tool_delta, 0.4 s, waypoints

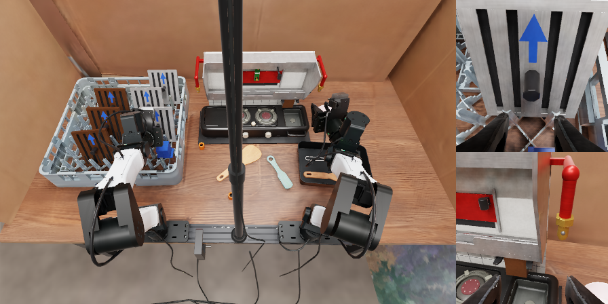R 308 636 566, -18 15 97, 98 1 18, 41. L -278 730 531, -1 64 77, 100 0 2, 32. Camera 880, 0 86 52, 100 1 0

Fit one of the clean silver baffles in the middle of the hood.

R500500500500500500501 L505499499500501501501
